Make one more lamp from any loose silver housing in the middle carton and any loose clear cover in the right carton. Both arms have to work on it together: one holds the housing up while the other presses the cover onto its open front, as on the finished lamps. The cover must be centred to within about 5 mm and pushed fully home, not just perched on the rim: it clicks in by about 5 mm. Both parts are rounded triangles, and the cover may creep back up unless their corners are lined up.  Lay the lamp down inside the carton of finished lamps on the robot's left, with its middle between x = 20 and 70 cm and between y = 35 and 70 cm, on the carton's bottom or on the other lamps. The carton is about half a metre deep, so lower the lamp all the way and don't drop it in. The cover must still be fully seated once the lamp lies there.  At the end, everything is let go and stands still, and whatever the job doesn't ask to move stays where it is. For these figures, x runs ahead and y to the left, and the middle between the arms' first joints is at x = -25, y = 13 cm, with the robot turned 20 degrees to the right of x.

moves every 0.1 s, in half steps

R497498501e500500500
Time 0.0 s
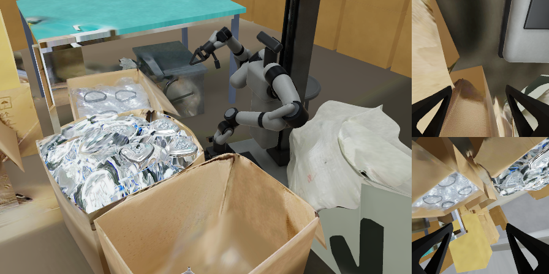C534 R476706712425560473499459409089e555735774 L509783604500600498593501536089e578694572

R493494508496502501500e498504499
R486486516489504500500e496508499
R478474526484506503500e493510495
R470468536479510505500e489514494
R466464543475510506500e486518493
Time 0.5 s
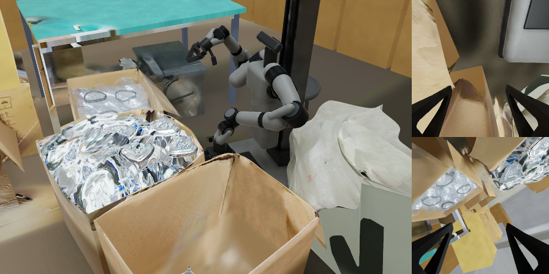C534 R471702716424557469497449414089e552736773 L509783604500600498593501536089e578694572

R460460552471510505500e482520491
R454456558466512505500e475520491
R450456563463512504500e472522490
R447458566459512502500e467524486
R441462570456512504500e461524484
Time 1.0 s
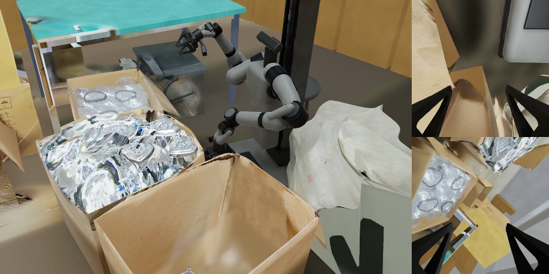C534 R458693730421546460490425434089e545741771 L509783604500600498593501536089e578694572

R435468568454510503500e458524481
R430476566453508500500e450522478
R424482560452506498500e445520474
R419490548452504498500e440518470
R411498534453502496500e435514467
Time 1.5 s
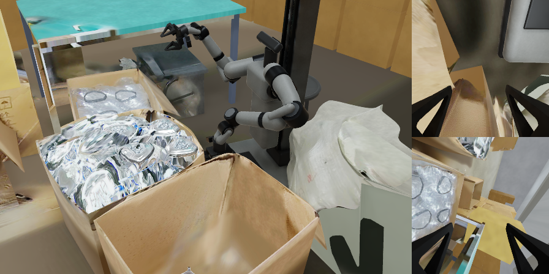C534 R438691743420531448484406470089e531745765 L509783604500600498593501536089e578694572

R405504515454498492500e430508463
R401508492457494491500e427502459
R399508467459492490500e425496454
R398508441464488487500e424488450
R401504414469484487500e423480447
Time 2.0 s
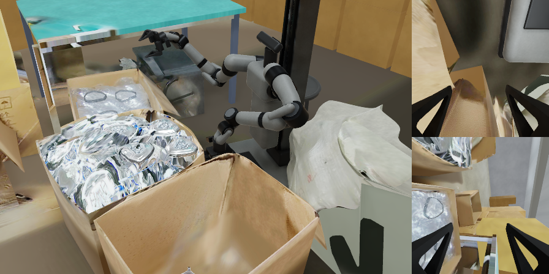C534 R412696734429521432472404500089e513744754 L509783604500600498593501536089e578694572

R407498386475482487500e425472444
R416494360480480484500e426464440
R431490342486478485500e431458437
R447484326493476489500e436450435
R464482313500476489500e443444433
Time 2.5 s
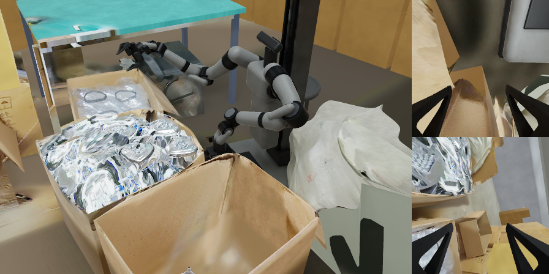C534 R394698694448523418456410502089e496734739 L509783604500600498593501536089e578694572

R481480307505476491500e449440433
R499478306510478495500e456436433
R513482314516480497500e464434434
R527486323522480499500e471432437
R535490334523482502500e478432437
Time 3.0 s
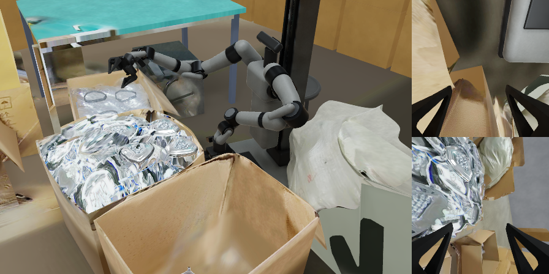C534 R397698646467540414452415479089e487718724 L509783604500600498593501536089e578694572

R543492350523484506500e485434442
R546498365525486509500e492438446
R543504384526490509500e497442450
R542506400526492511500e501446454
R540508417525492513500e504452459
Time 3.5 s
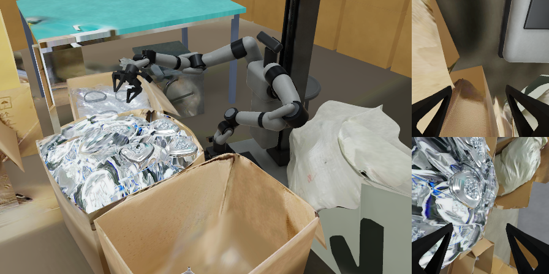C534 R408701616473558423461420454089e485703711 L509783604500600498593501536089e578694572

R532508433523494514500e506458464
R526508445519496513500e507464468
R522508457515498512500e507470475
R516504466512498508500e507476479
R511502476508500507500e506482483
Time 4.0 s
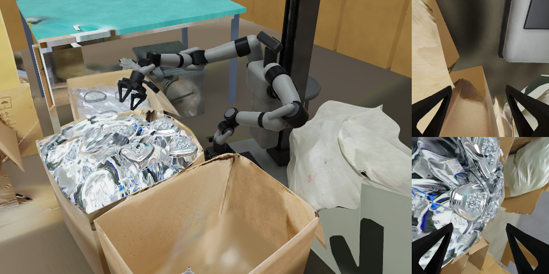C534 R414704605469567432469426441089e486695705 L509783604500600498593501536089e578694572

R505502487506500506500e503490491
R503500492e501498496
R501498496
R502498494
R501498496
R501498496
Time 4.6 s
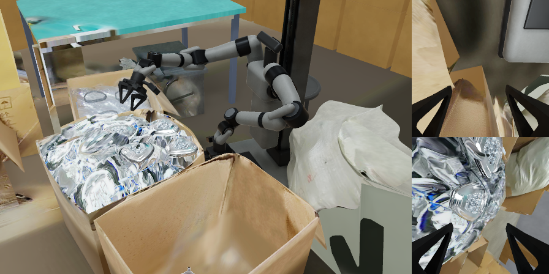C534 R414704604468568434471426439089e487694704 L509783604500600498593501536089e578694572

R501498496
hold
hold
hold
hold
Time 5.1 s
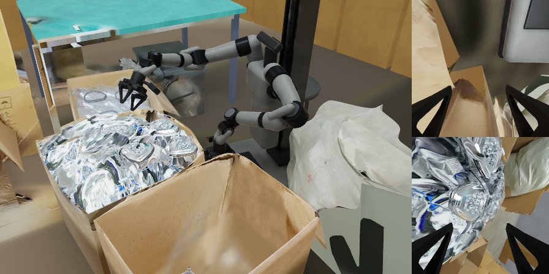C534 R414704604468567434471426439089e487695704 L509783604500600498593501536089e578694573

R496520501493502502471 L501470503497502501500
R492538499488506504471 L505440504497502503500
R492550506490506503484 L505436504496502505500
R488556511492508504500 L507438498494500504500
R487548508489508507500 L508432501e524438521
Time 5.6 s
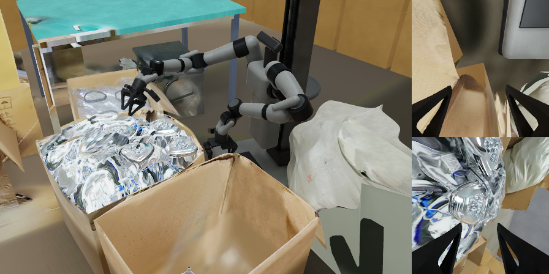C534 R413711603462559429473419448059e486701708 L511770605498600495594504534089e582687574

R492542504490504505500 L505438504497500503500e521438524
R492548506490506505500 L496432499495502509500
R489548507489508507500 L496426501495504509500
R494546504490504505500 L507438505
R491538497 L503436503496502505500
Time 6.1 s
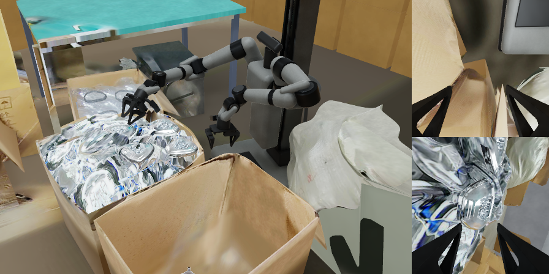C534 R411721603456550425475414457059e486709711 L511754605494599492594509533089e589675579

R487526489 L506432506496502505500e534456531
R491518484 L504436506496504505500e532460530
R495510477 L500434500494502504500
R490508480 L500428500494502506500
R491508484 L500436500495502507500
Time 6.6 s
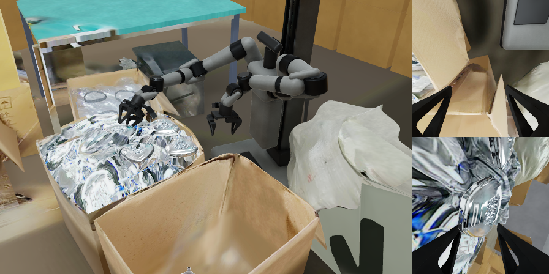C534 R408725600456551426474414457059e486710706 L512738606489599488594514530089e596668585

R496496486 L500438500493506508500
R499490491 L497432497490506509500e537476532
R498490495 L493434495490506511500e533476533
R496486494502500501491 L484436486486508516500
R494484492502500501491 L477436486483512519500
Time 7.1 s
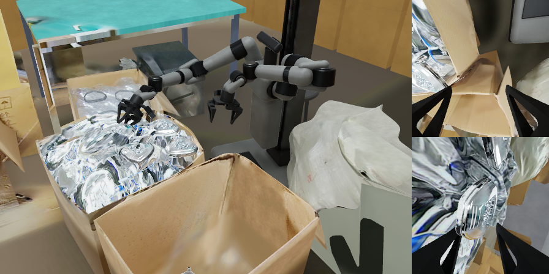C534 R407723598455550426474413457053e486709703 L510723605478596480594526522089e604664591

R496476488500500500487 L475440476480510521500
R496476486500500500493 L471444473479510522500
R496476488502498501489 L470448472479512522500e526496522
R496476486502498501493 L470448472479512524500e525494524
R496486488 L467444473479512524500
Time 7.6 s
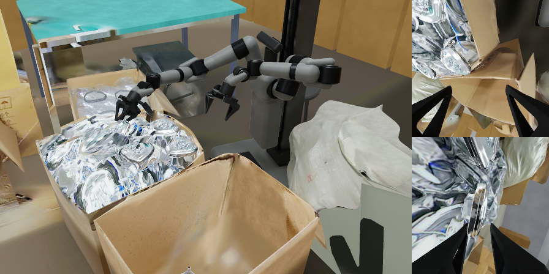C534 R405717595455550426475413457036e487705698 L503711598459585468589545507089e610664595

R496500486 L465444479477514524500
R499506491501500498464 L469452474479512522500
R501504496501500498464 L472452471479512522500
R503500499500500500479 L472454471479512522500
R502502501500500500484 L472454471479510522500
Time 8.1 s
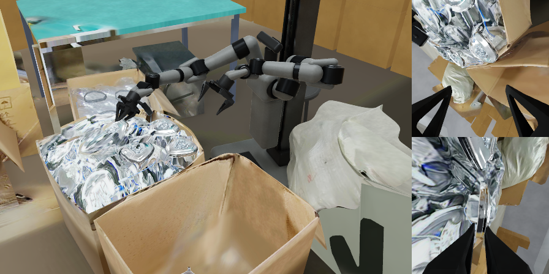C534 R405717594455550426475413457015e487704696 L495698593439568459578561487089e613664596

R500502500501500498485 L472454471481510523500e510498514
R500506500501500498485 L471452473481512523500e510498514
R501484509 L470442477477512524500
R505458515 L468444482477514522500
R507442517 L469452479480514521500
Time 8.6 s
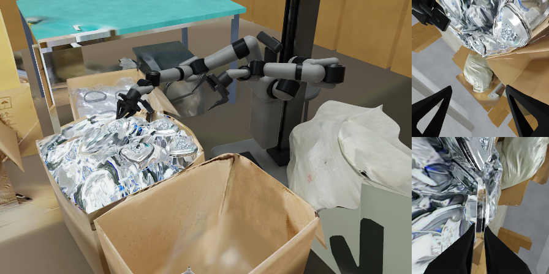C534 R406714595456551426473414456014e487703697 L488686586423547456562571468089e614664597

R507428515 L471452473479512522500
R511428512 L471458475480512521500
R508428513 L471462475481512519500
R503452510 L482482485488506511500
R501476504 L492500497
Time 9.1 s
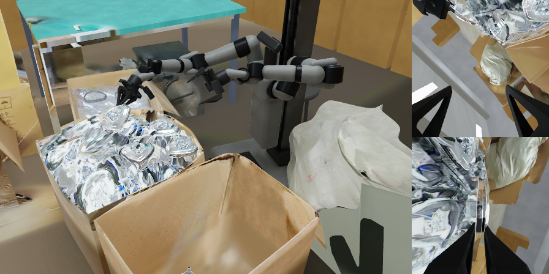C534 R407701598456550426475414456014e487698700 L482676580414528457548574453089e613664597

R502494501 L497506501
R502496501 L499504502
R502494501
R503496499
hold
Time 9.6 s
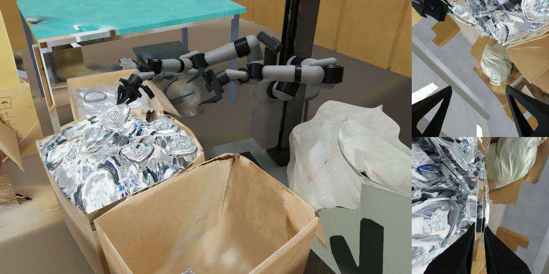C534 R407700598456550426475413457014e487698701 L482677581414528457548574453089e612664597

hold
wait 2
R499480510494498494490 L482492498492502504500
R498462523488496487490 L465482496482502509500
R495438538479496480490 L446476498473504512500
R497426545475496476490 L434472500467508514500
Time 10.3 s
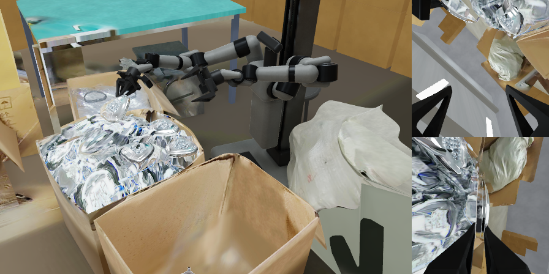C534 R407692603463546419464413466014e486698703 L474672581411515456541569441089e605662595

R499420544473494475490 L428472511466510518500
R502424543473494475490 L429476520468512518500
R504430544473494474490 L431482533470514519500
R503432546473494474490 L433482540469516521500
R509434546473496474490 L438488550473518522500
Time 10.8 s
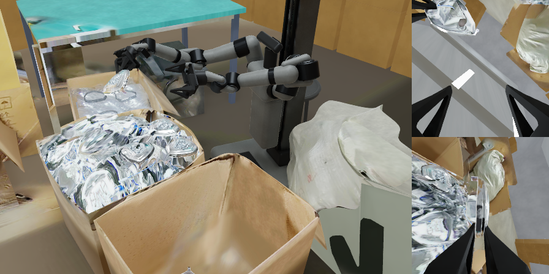C534 R408672614477531408445418486014e485697708 L458665588407485467520555419089e587659593

R516438544473496474490 L443490554476520521500
R523444542475494474490 L451494561477522522500
R524448547473496474490 L456494565478522526500
R529452544473496474490 L465498570482522527500
R533454544473496474490 L470502572484522526500
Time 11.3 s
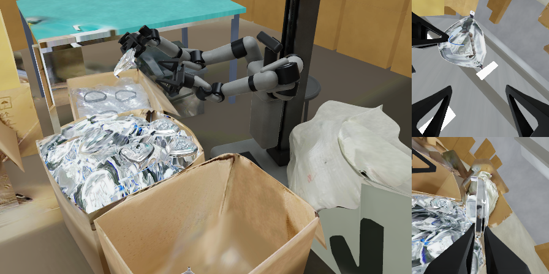C534 R416657624488513402427432500014e485702716 L447663604409459490493539408089e568662592

R531456543473496475490 L477500572486524527500
R531458543475496476490 L478496573486524529500
R515480524486500486490 L466482554491516520500
R499496508 L452472534496508511500
R496502501 L459470519498504506500
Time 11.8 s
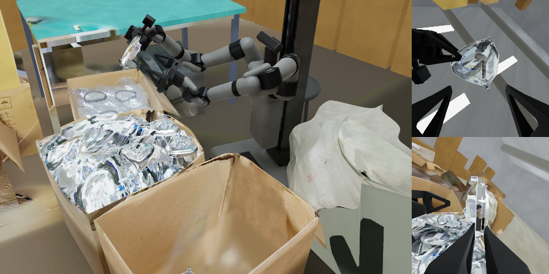C534 R422650631491501400418443507014e485707720 L440659617418443506473528408089e554667593

L471480515499504504500
L485496505e489512496
L492498499e496508494
L496498492
L497498490
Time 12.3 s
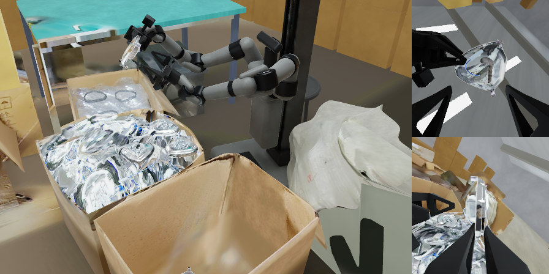C534 R422651631491500400418443507014e485707720 L437658620419442510470526408089e551669593

L499496491
L498496493
L498496493
L499496497
hold
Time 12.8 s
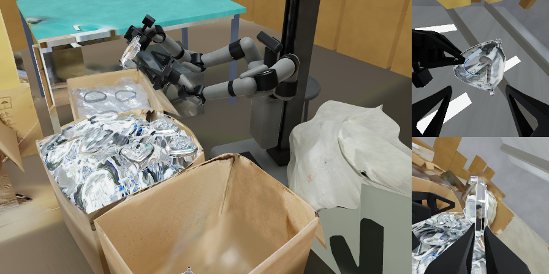C534 R421651631491500400419443507014e485707720 L437658619419442509471527408089e551669593

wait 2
L482490502500496500500
L464480504499494502500
L461476509499494502500
L467484516
L473490512498498499500
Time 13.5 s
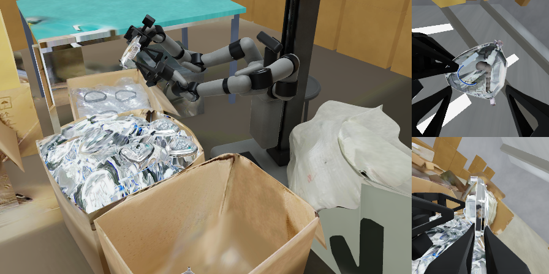C534 R421651631491500400419442507014e485707720 L430654619419442505476526407089e546669596

L485492507
L476488507
L466478507
L476484507500502500460
L490502509500502500460
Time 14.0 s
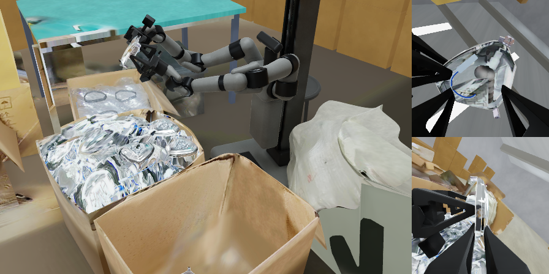C534 R421651631491500400419442508014e485707720 L425649619419441504477526406071e543669599

L498508506500502500460
L498508506500502500460
L498506506500502500460
L498508506501502498460
L498506506
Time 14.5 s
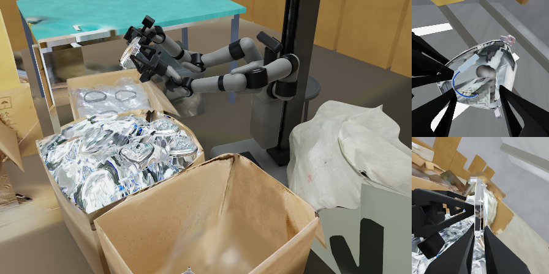C534 R421651631490500400418443508014e485707720 L424649619419442504476526406067e543669599

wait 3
R500498500500500500527
R501498498500500500527
R503498499500500500523
R500500500500500500505 L503496499
L503496497
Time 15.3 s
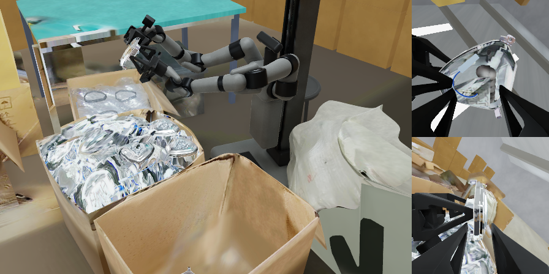C534 R421651631490500400419442508039e485707720 L424650620419442505476527407067e542670599

hold
hold
R500502523
R504502544
R501502539
R490508528
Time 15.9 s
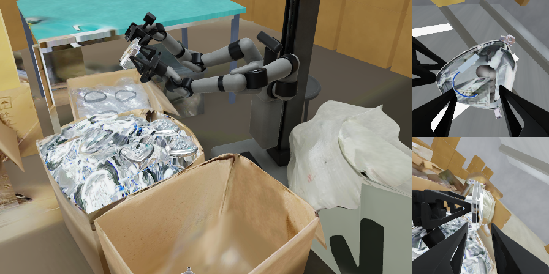C534 R421650637490500401419441509039e485708724 L424650620419442504476527407067e542670599

R489508524
R486504529
R486504529
R488506521
R490504518
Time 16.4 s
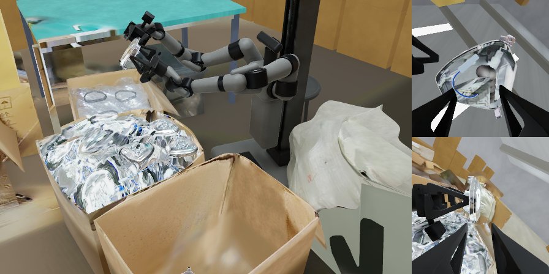C534 R419650642490500400419442508039e486708725 L424650620419442504476527407067e542670599

R490502518
R492502516
R494502517
R495500515
R494502511
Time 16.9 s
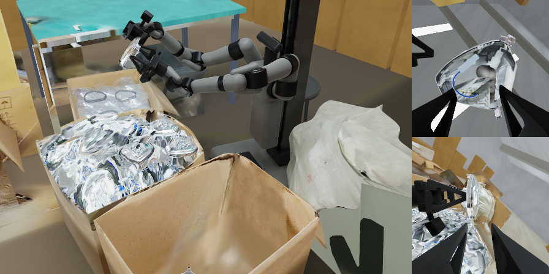C534 R418650645490500401419442508039e486708726 L424650620419442504476527407067e542670599

R496504505
hold
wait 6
R497504501e500500500
R493508502503502499500e499502497
R484518503505506498500e500506494
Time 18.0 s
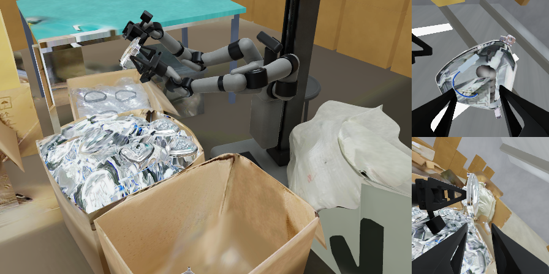C534 R417651646489501401419442508039e486708726 L424650620419442504476527407067e542670599

R476526502507510498500e499512491
R470536500508510496500e498518487
R466542501508512496500e497522484
R460546505510516497500e500524483
R454556509512520496500e500528481
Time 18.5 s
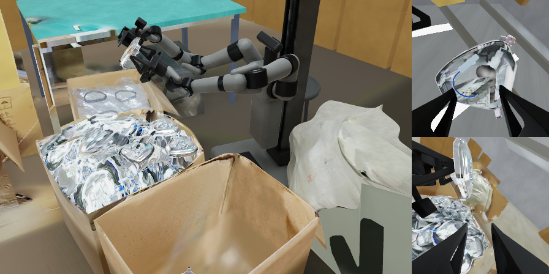C534 R407661648477509403419443514039e485712723 L424650620419442504476527407067e542670599

R452560515513522494500e499530478
R451564519513522494500e500532475
R447568524513524492500e503534473
R445574529512528489500e503536473
R446578538513530488500e506538472
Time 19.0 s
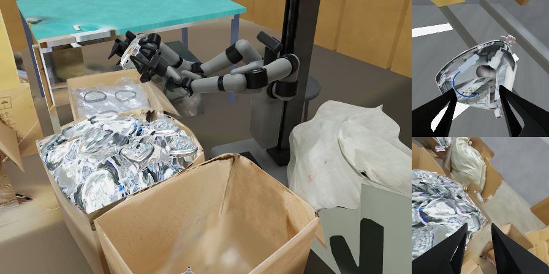C534 R392679656456523413420446526039e486721718 L424650620419442504476527407067e542670599

R447582547513532488500e506538470
R449586554514534486500e509538469
R456592559512534483500e511538468
R461592567510536482500e511538468
R468596573511538481500e513538469
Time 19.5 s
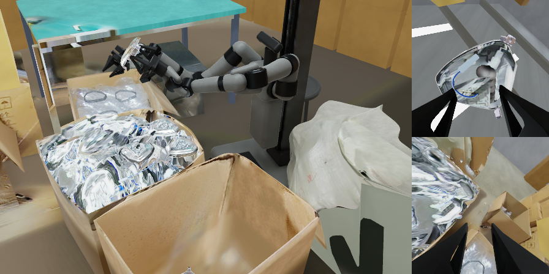C534 R380702674436541435424453545039e488730711 L424650620419442504476527407067e542670599

R475600576512538479500e514536467
R485600579512538479500e516534467
R496600583510538478500e518534468
R506600585510538478500e518534468
R514600586511540476500e520532469
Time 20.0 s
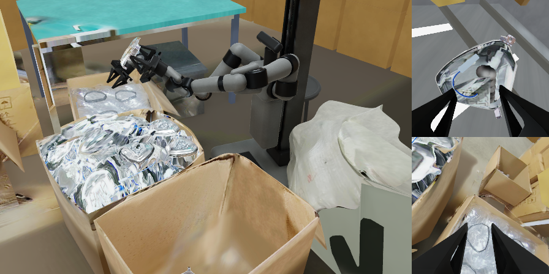C534 R377729697428560465435460565039e492738704 L424650620419442504476527407067e542670599

R524596581509538475500e520528469
R534590578508536477500e520526469
R541584576508536477500e521526471
R546580569508534477500e520522473
R549572564509532480500e519520475
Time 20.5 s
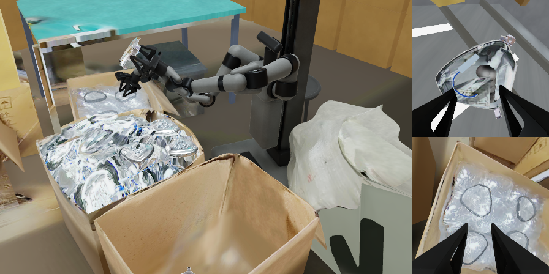C534 R387751718436577494451466580039e497744697 L424650620419442504476527407067e542670599

R551564559509530482500e519518475
R552558550506526483500e517516476
R550550545506524483500e516512480
R546540538507522486500e512510483
R541532529506518489500e512508485
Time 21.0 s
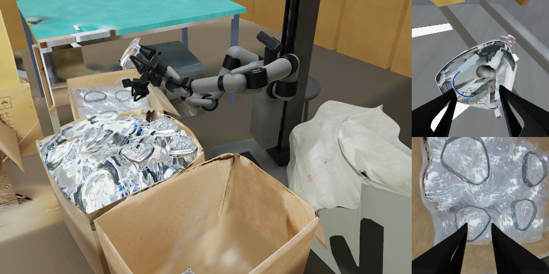C534 R399765731449585512463466586039e500748693 L424650620419442504476527407067e542670599

R533526520503514491500e511508487
R526516518502510494500e508504490
R514506509501506496500e505502493
R508500503e502500494
hold
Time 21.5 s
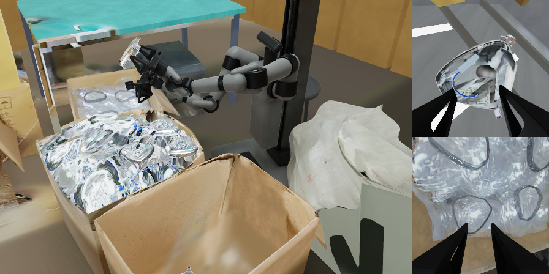C534 R403768734454587516467466588039e501749691 L424650620419442504476527407067e542670599

hold
R500496500
R500496500
hold
R507520479490502492460
R514542460481504481460
R516554448475502474475
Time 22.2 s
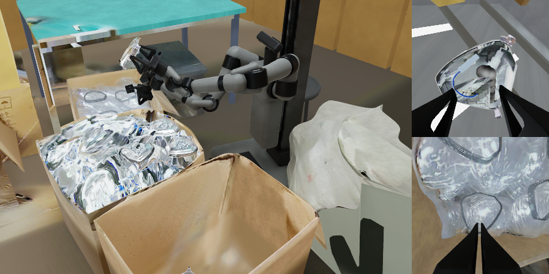C534 R406775729463592509466477591002e500746690 L424650620419442504476527407067e542670599

R514548448475502476500e482456472
R513544452476502479500e481450474
R510542442476500479500
R501542462487498489500
R496542492499500497500
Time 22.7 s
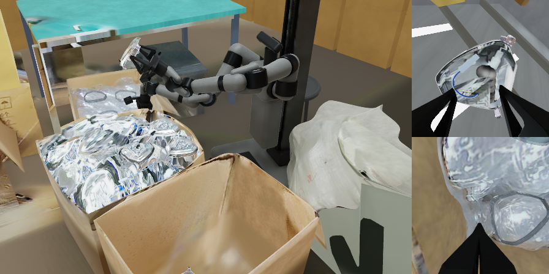C534 R408787718478597492465499594000e497738687 L424650620419442504476527407067e542670599

R499540515e499492497
R504540508e498490493
R496524501506498502500
R485508495509496503500
R488508509516498502500
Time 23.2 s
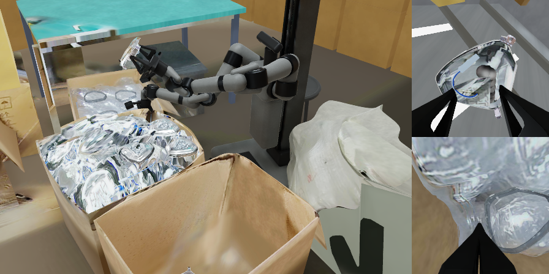C534 R408794721478598499466493594000e497738687 L424650620419442504476527407067e542670599

R490508518520500503500
R485502535529504508500
R486504540535504510500
R490510539531502509500
R490510539528502510500
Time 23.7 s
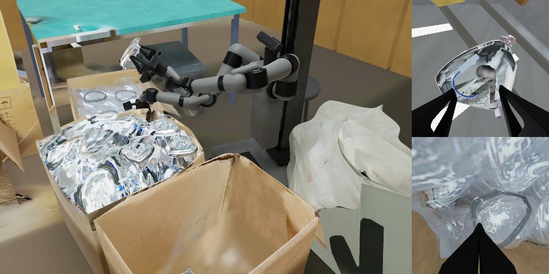C534 R404793729470592524470467589000e497740688 L424650620419442504476527407067e542670599

R492510540518502504500
R495512532
R496510528
R501510522
R500510517
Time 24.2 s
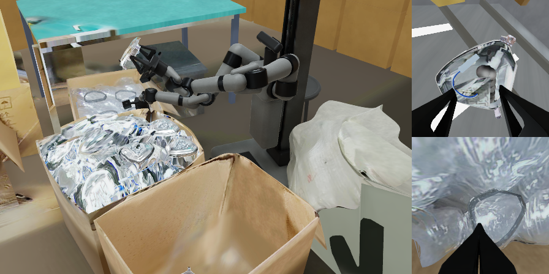C534 R402793735469591529471462588000e496740692 L424650620419442504476527407067e542670599

R498510516
R500510519
R501510515
R505508504
R506506494
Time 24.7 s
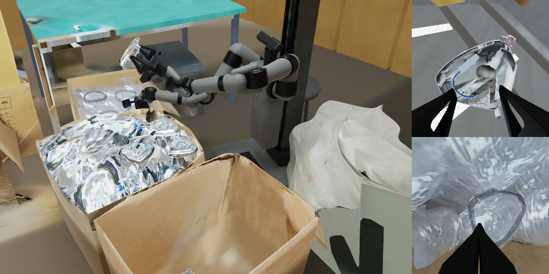C534 R402793737470591530471462588000e495739693 L424650620419442504476527407067e542670599

R505506498
R503506497
R503506499
R503506499
R503506499
R503506499
R503506499
R503506499
R503506499
R503504499
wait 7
R507502487
R509500474
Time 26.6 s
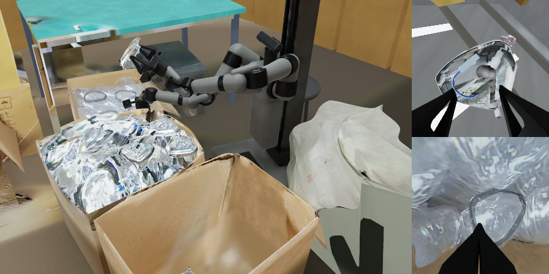C534 R403793736470590530471461588000e496740692 L424650620419442504476527407067e542670599

R503504473497498501500
R495506479
R491510488497498503500
R489512488
R494512494
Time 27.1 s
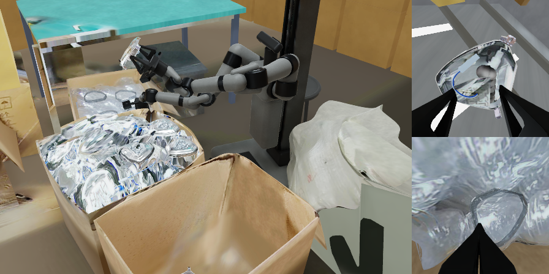C534 R402794734468590529472461588000e496740691 L424650620419442504476527407067e542670599

R496514499
R496514505
R499514510
R500514513
R500514513
